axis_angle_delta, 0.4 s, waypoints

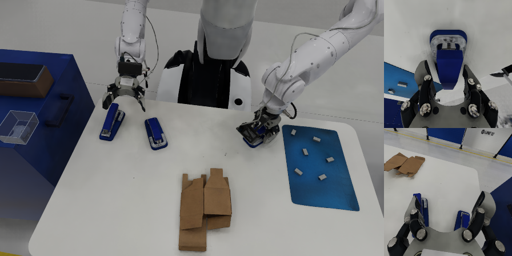R 447 -322 141, 97 8 -23, 13 -98 17, 116. L 404 144 15, 0 0 -100, -79 -61 0, 67. Camera 926 -90 729, -59 -2 -81, -7 100 3

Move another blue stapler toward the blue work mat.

right position: -0.8 -1.6 -0.8; rotation: 0.18 0.98 -0.12 11.7; gripper: 9.2
left position: 0.1 0.0 2.0; gripper: 6.7
